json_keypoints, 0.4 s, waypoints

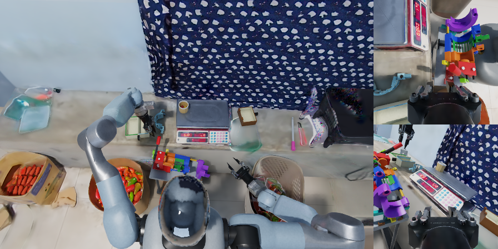R 415 -247 123, 80 51 -32, 60 -69 41, 43. L 556 209 164, -18 -27 -95, -98 5 17, 32. Camera -88 -12 1334, 52 2 -85, 4 -100 0
{"right": {"points": [319.4, -307.6, 161.2, 396.4, -225.0, 109.8, 434.2, -268.3, 135.4]}, "left": {"points": [577.3, 242.0, 277.1, 530.2, 210.3, 168.2, 581.7, 207.8, 159.2]}}

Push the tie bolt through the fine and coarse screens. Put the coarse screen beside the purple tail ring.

{"right": {"points": [329.2, -344.2, 165.6, 409.7, -269.6, 107.3, 445.2, -318.1, 129.5]}, "left": {"points": [581.1, 233.6, 272.4, 537.1, 211.7, 160.0, 587.3, 202.5, 153.9]}}
